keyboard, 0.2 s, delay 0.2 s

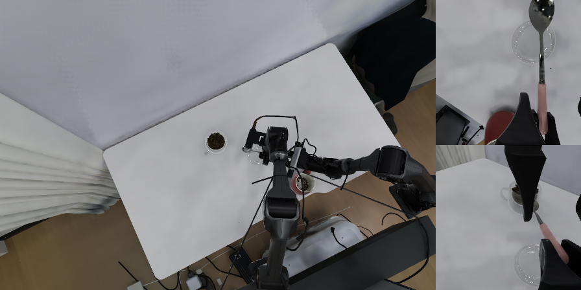R 216 1265 242, -88 37 28, 30 0 95, 12. L 177 1244 261, -1 100 -1, 29 1 96, 49. Camera 1425, -1 98 22, 100 1 0

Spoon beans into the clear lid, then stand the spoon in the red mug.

R> a6 r1 w3 l1 x12 L> a15 f13 w3 i2 e14 l5 z17
